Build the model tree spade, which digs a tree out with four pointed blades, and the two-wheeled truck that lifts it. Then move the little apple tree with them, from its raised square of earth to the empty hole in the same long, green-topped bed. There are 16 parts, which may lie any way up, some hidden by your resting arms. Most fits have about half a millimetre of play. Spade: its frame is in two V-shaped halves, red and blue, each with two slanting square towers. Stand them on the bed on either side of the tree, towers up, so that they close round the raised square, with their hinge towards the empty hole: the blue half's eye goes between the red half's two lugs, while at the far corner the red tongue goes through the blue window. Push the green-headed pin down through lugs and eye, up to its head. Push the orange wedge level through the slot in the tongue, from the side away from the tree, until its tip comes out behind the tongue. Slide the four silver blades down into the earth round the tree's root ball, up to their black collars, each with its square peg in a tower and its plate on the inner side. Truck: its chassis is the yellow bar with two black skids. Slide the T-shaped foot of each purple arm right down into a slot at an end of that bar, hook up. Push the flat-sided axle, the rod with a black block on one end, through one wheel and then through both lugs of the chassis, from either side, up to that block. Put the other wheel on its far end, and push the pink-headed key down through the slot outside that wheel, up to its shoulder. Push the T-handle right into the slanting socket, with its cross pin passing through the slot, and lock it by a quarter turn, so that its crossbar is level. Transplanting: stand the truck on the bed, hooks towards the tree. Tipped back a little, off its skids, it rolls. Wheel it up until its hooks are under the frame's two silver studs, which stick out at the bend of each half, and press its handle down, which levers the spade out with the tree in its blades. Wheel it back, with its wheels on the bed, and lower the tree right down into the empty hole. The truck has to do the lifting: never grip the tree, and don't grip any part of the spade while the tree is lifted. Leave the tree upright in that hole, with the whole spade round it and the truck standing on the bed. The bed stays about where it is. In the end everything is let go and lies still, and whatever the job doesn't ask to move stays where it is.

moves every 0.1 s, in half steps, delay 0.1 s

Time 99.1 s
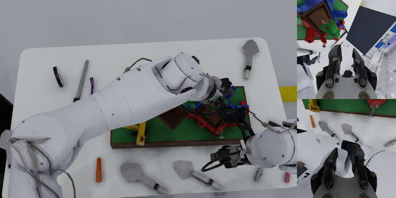C567 R545710292459591510591540512036e633612261 L555698335564575517564436542030e450638282

R465518476494496504500
R449524474494496506500
R442530465494494508500
R439530473494494506500
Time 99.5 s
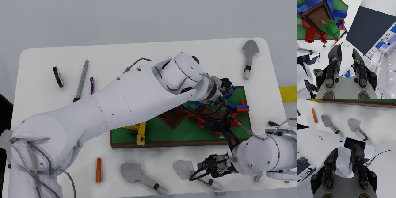C567 R536715286455589504589544513036e628615268 L555698335564575517564436542030e450638282

R437528481496496502500
R433526487496496502500
R432526491496496500500
R432526501
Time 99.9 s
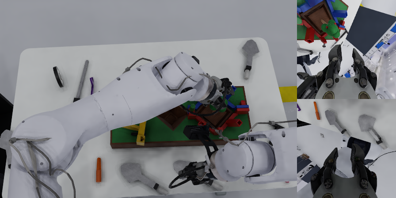C567 R523720283453589500588546513036e617619278 L555698335564575517564436542030e450638282

R430524501500498496500
R458514500
R456512504
R443518509500500496500
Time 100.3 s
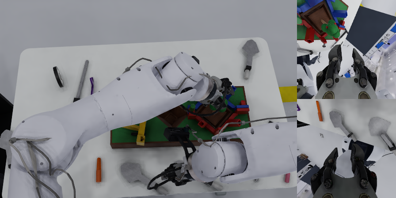C567 R511724283455589499588544514036e605624285 L555698335564575517564436542030e450638282

R430520507502500494500
R456512504
R456512502502500496500
R444518507504502494500
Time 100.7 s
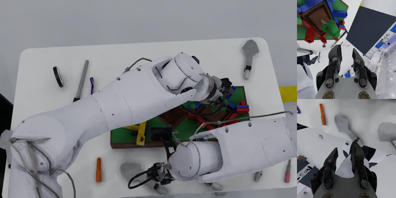C567 R501728284458591500590541514036e593628289 L555698335564575517564436542030e450638282

R426520504504502494500
R456514502
R456512502506502496500
R444518505510504492500
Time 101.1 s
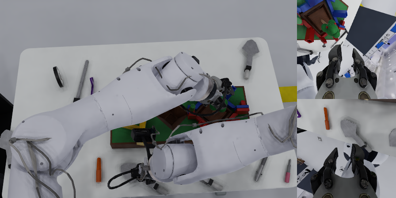C567 R490731285462593504592537514036e580631291 L555698335564575517564436542030e450638282

R426518498510502492500e406508494
R454512500504502496500e436492493
R458512504508502494500
R448520508514506491500
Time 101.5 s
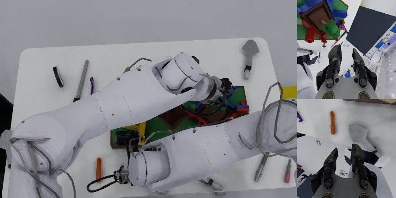C567 R479734285467594510594532514036e566633290 L555698335564575517564436542030e450638282

R430520495514504493500
R456512494506502496500
R464514496504502496500e453506482
R466518500508504494500e449508478
